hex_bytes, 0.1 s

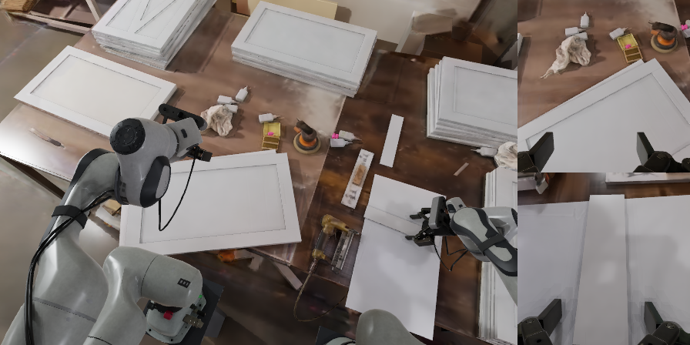R 581 1188 392, -53 82 21, 40 3 92, 88. L -194 792 498, 15 87 46, 93 4 -38, 88. Camera 1203, 0 88 47, 100 0 0

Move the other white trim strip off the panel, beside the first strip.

8008008008008008007587E97B982A80B7EA7F0000
